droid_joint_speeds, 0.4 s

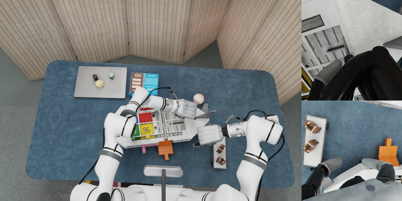R joints 71 -67 -45 -65 -123 98 11, 261 -199 199, -18 6 -98, -15 98 9, 35, tips 2 96 125, -7 128 147, -14 80 85, -30 80 74, -46 82 67. L joints -103 -103 32 -32 100 62 -36, 412 -120 160, -9 1 -100, -14 -99 1, 34, tips 9 94 125, 27 125 145, 22 86 74, 40 82 70, 57 84 61. Camera -16 50 1337, 40 0 -92, 3 -100 1

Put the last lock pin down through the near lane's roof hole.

[0.00, 0.00, 0.00, 0.00, 0.00, 0.00, 0.00, 0.59, 0.000, 0.000, 0.000, 0.000, 0.000, 0.000, 0.000, 0.000, 0.000, 0.000, 0.000, 0.000, 0.000, 0.000, 0.000, 0.00, 0.03, -0.03, -0.10, -0.05, -0.04, 0.08, 1.00, -0.003, 0.009, -0.014, 0.000, -0.024, -0.008, 0.000, 0.000, 0.000, 0.000, 0.000, 0.000, 0.000, 0.000, 0.000]
